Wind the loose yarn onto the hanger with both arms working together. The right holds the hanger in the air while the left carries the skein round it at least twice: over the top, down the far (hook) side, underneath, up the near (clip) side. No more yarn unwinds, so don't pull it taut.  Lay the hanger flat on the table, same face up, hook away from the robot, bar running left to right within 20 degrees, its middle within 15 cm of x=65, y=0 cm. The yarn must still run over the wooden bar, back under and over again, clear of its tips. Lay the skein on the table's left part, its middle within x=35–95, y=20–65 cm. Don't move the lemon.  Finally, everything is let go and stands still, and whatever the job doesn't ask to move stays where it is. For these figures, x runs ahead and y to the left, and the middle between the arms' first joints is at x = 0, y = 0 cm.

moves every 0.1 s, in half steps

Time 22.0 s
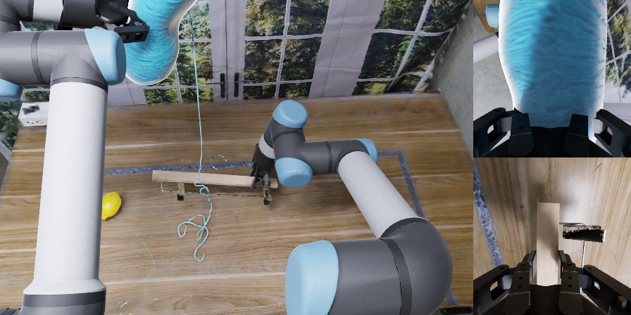C556 R512758406474597498508500400027 L469616403587541528473491596040

R495500467 L492510525
R495500467 L492512525
R493500465 L494510525
R495500473 L494508520
R495500473 L494508518
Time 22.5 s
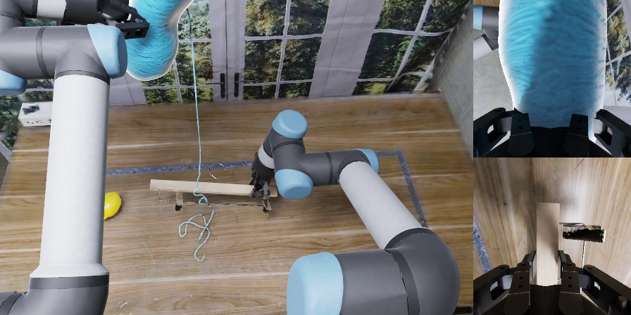C556 R511758398474597498508500400027 L468619409587541528473491596040

R495500473 L492510519
R495498465 L492514523
R495498465 L492514525
R495500465 L492514523
R495500467 L492512525
